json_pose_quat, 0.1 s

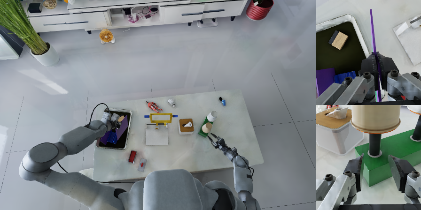R 405 -407 91, 80 46 -38, 50 -87 0, 36. L 494 277 273, 36 -26 -89, -46 -89 7, 3. Camera 69 29 1474, 42 -2 -91, -7 -100 -1
{"right": {"position": [0.405, -0.407, 0.091], "rotation": [0.144, -0.804, -0.213, -0.536], "gripper": 0.036}, "left": {"position": [0.494, 0.277, 0.273], "rotation": [0.088, 0.947, -0.222, 0.213], "gripper": 0.003}}

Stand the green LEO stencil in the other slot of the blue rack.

{"left": {"position": [0.479, 0.302, 0.248], "rotation": [0.081, 0.941, -0.203, 0.257], "gripper": 0.000}}
